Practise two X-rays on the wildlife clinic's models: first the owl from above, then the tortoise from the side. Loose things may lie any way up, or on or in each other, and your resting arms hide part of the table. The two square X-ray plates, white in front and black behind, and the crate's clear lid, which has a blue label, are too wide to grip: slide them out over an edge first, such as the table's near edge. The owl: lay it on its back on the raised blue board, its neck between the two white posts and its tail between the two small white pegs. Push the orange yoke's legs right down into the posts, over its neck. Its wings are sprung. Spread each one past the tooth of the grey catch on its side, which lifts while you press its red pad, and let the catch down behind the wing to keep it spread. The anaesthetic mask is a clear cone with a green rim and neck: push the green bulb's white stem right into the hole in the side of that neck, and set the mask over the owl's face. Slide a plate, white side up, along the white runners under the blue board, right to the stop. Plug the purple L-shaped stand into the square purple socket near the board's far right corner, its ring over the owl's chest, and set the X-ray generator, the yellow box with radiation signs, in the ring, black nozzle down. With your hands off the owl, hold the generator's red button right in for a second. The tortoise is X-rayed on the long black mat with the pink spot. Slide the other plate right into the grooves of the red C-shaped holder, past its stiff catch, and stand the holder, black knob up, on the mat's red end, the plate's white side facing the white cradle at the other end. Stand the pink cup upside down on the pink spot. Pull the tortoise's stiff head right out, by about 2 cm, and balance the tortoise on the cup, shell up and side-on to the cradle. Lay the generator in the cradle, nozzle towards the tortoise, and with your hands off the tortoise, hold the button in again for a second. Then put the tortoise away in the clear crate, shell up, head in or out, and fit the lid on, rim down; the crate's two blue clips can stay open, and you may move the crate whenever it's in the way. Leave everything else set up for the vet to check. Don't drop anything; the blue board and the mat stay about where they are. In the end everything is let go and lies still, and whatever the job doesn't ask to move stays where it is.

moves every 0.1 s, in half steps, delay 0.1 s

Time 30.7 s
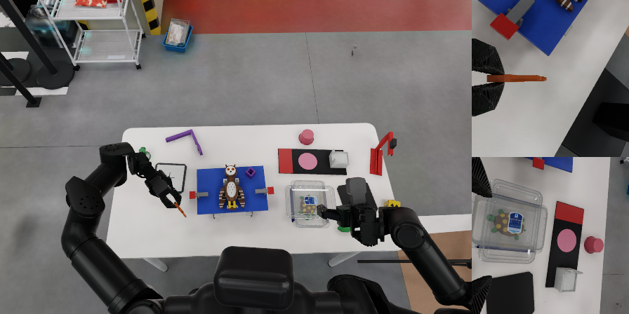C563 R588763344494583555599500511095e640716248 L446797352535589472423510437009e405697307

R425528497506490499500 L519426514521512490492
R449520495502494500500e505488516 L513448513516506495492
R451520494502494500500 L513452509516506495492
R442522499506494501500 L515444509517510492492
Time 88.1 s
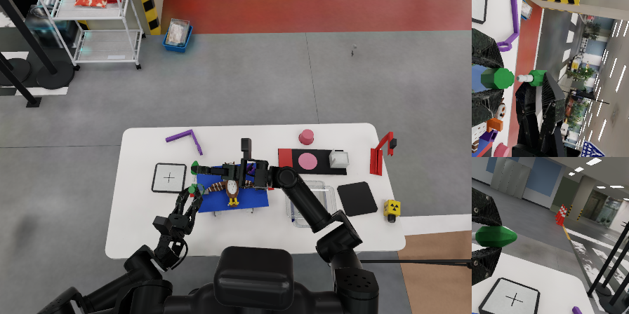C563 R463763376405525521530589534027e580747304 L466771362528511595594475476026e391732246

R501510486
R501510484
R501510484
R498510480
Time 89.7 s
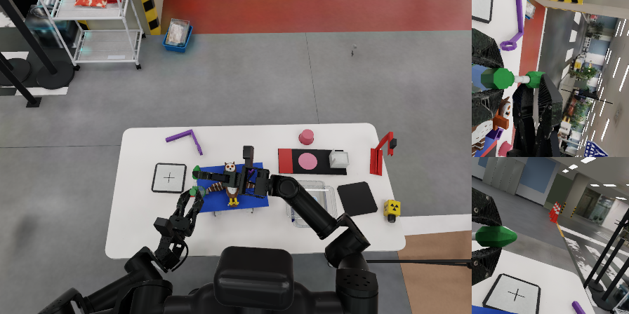C563 R464765372406524526532588535027e587749300 L467773360529513595593474475026e391732246

R487514465496490498490 L495486509
R487514465498492498490 L495486509
R487514465498492498490 L495488509
R487514465496492498490 L495486509
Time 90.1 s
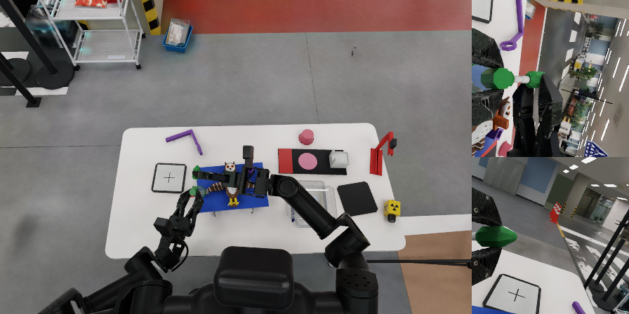C563 R464765372406524526532588535027e587748300 L467773360528513595593474475026e391732246

R487514465496492498490 L495486509
R487514465496490498490 L495486509
R487512465498490498490 L495486509
R487512465498492498490 L495486509
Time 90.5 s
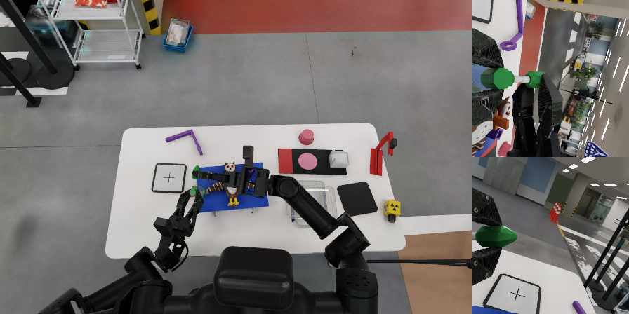C563 R464765372407525526533588534027e587748300 L466773360528513595593474476026e391732246

R489514465498492500490 L495486509
R489514465496492500490 L495486509
R489514465496490498490 L495486509
R487512465496490498490 L495486509
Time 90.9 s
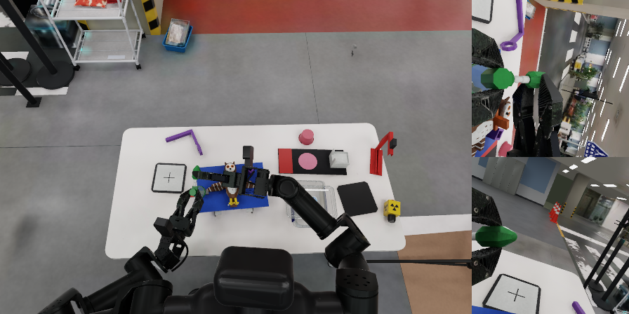C563 R464765372407524526532588535027e587749300 L466773360528513595593474476026e391732246

R487512465498492498490 L495486509
R487514465498492498490 L495486511
R487512465496492500490 L495486511
R489512465496490500490 L495486509
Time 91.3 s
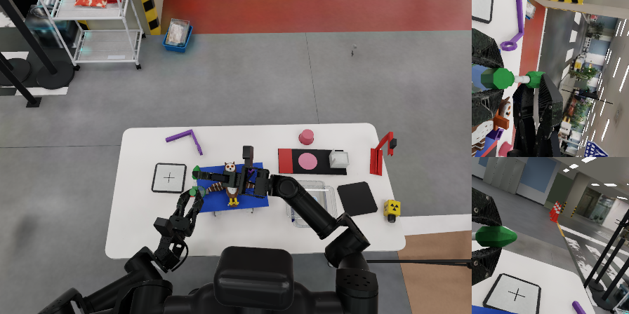C563 R464765372407525526533588535027e587748300 L466773360528513595593474475026e391732246

R489512465496490500490 L495486509
R487514465496492498490 L495486509
R487514465498492498490 L495486511
R487512465498492498490 L495486511
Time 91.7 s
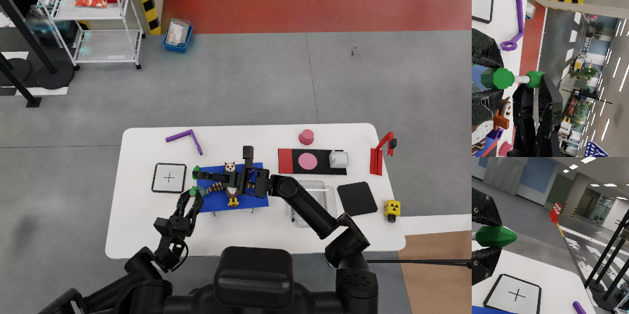C563 R464765372406525526533588534027e587748300 L466773360528513595593474475026e391732246

R487512465496492500490 L495486511
R489512465496490500490 L495486511
R489512465496490500490 L495484511
R487512465498492498490 L495484509
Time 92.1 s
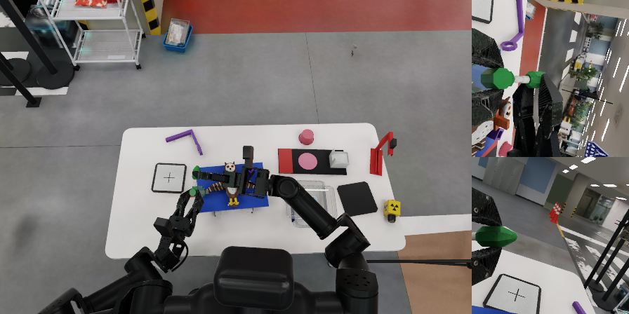C563 R464765372406524526532588534027e587749300 L466773360528513595593474475026e391732246

R487512467498492498490 L495486511
R487512465496492498490 L495486511
R489512465496490498490 L495486511
R489512467498490500490 L495484511
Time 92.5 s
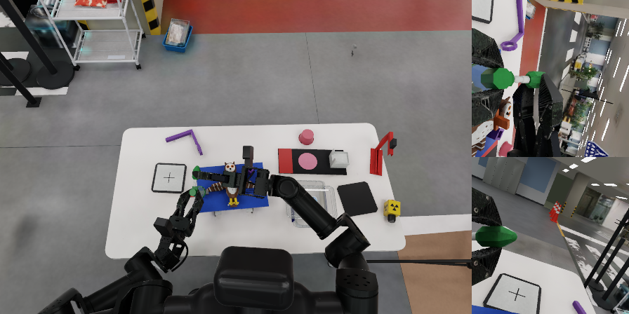C563 R464765372407525526533588534027e587748300 L466774360529513595593474475026e391732246

R490508475498492500490 L495484511
R490506483496492498490 L495484511
R491502491496492498490 L495486511
R494498499498494498490 L495486509
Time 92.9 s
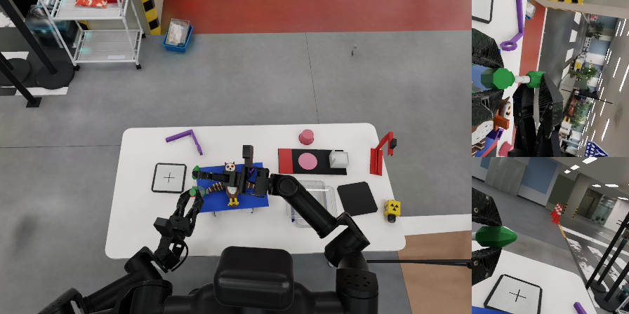C563 R464765372406525524532588534027e586748301 L466773360528513595593474475026e391732246

R496500496 L497488506
R498502498 L498492504
R498504502 L500496502
R501502506
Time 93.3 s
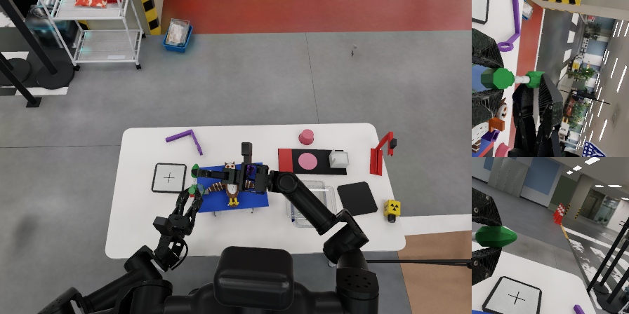C563 R463764373406525522531589534027e585746303 L466772361528511595594475476026e391732246

R501500508e505484516
R501496510e506482518
R505498514 L502504498
R505498514 L500504498
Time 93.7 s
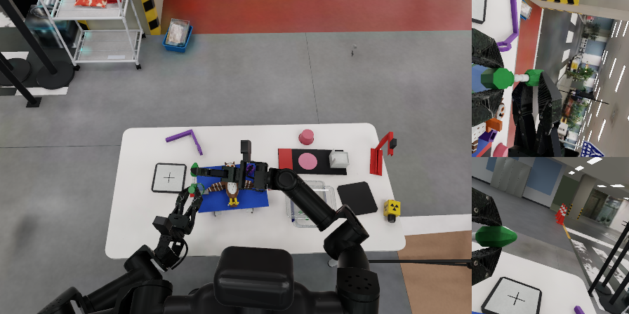C563 R463763375406525521531589534027e585744306 L466771362528511596594475476026e391732246

R505500508 L500504498
L500504498
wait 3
R504504500
R506508499
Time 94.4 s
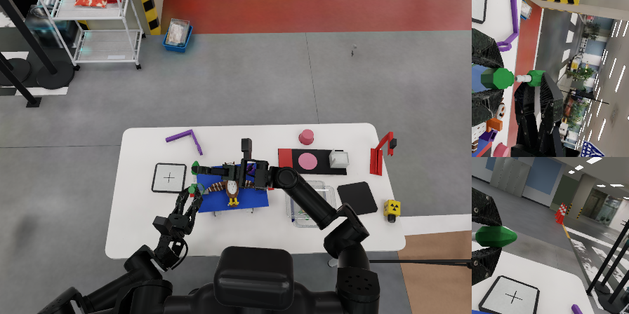C563 R463763376406525521531589534027e586743306 L466771362528511595594475476026e391732246

R504510496
R501510492
R499508490
R501506492
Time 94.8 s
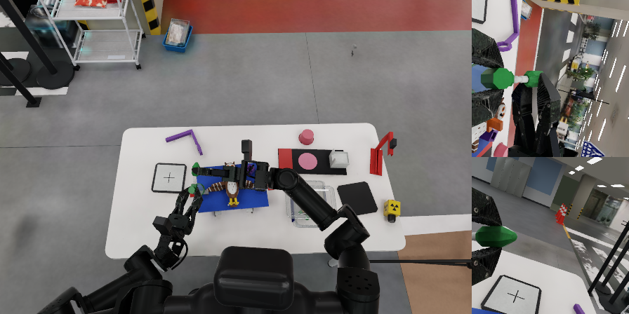C563 R464764375406525521531589534027e586744306 L466771362528511595594475476026e391732246

R501506490
R499506490
R499508490
R499508488e510498497
